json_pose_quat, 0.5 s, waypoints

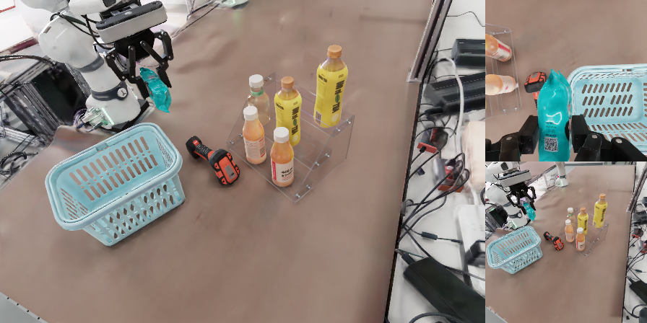R 414 -188 354, 12 -8 -99, -57 -82 -1, 35. Camera 867 -620 748, -34 56 -76, 91 39 -12
{"arm": {"position": [0.414, -0.188, 0.354], "rotation": [0.018, 0.952, -0.297, 0.069], "gripper": 0.035}}

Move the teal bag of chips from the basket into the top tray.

{"arm": {"position": [0.541, -0.036, 0.358], "rotation": [0.016, 0.962, -0.264, 0.068]}}
